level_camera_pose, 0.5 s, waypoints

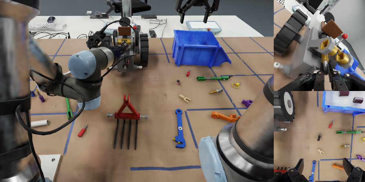R 222 241 631, 1 100 -2, 100 -1 5, 88. L -57 378 647, 32 35 88, 70 -71 2, 12. Camera 562, 1 70 71, 100 -1 0
R556560408501600498600499505088 L486594412532535588570429502012

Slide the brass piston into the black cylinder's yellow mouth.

L486594414532535588570429502000
